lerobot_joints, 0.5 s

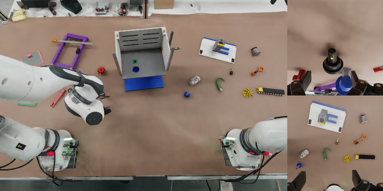R joints -3 1 -1 -86 0 79 0, 521 -559 486, -13 -1 -99, -5 -100 2, 86. L joints -24 2 -30 -164 84 136 20, 289 354 66, 62 37 -69, -51 86 1, 76. Camera -51 23 935, 35 0 -94, 0 -100 -1
{"right_j1.pos": -3.3, "right_j2.pos": 0.6, "right_j3.pos": -0.7, "right_j4.pos": -86.0, "right_j5.pos": -0.4, "right_j6.pos": 79.5, "right_j7.pos": 0.3, "right_grip.pos": 100, "left_j1.pos": -23.9, "left_j2.pos": 1.7, "left_j3.pos": -30.3, "left_j4.pos": -163.9, "left_j5.pos": 83.7, "left_j6.pos": 135.7, "left_j7.pos": 19.6, "left_grip.pos": 88}

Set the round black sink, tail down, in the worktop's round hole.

{"right_j1.pos": -3.3, "right_j2.pos": 0.6, "right_j3.pos": -0.7, "right_j4.pos": -86.0, "right_j5.pos": -0.4, "right_j6.pos": 79.5, "right_j7.pos": 0.3, "right_grip.pos": 100, "left_j1.pos": -20.9, "left_j2.pos": 9.5, "left_j3.pos": -26.4, "left_j4.pos": -160.9, "left_j5.pos": 93.4, "left_j6.pos": 135.0, "left_j7.pos": 15.8, "left_grip.pos": 88}
